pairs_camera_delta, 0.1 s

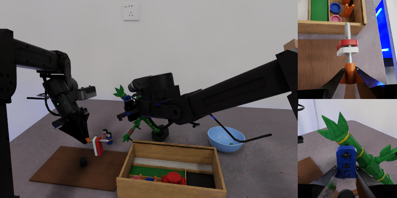R -62 27 655, -62 2 79, 76 -27 60, 23. L -188 118 597, 47 88 7, -16 16 -97, 13. Camera 478, 0 -93 -38

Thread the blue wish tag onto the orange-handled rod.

R: position x=+4 y=+80 z=-6 rotation rx=-6.3 ry=-11.2 rz=-11.7 grip=-10 | L: position x=+0 y=+0 z=+0 grip=-13
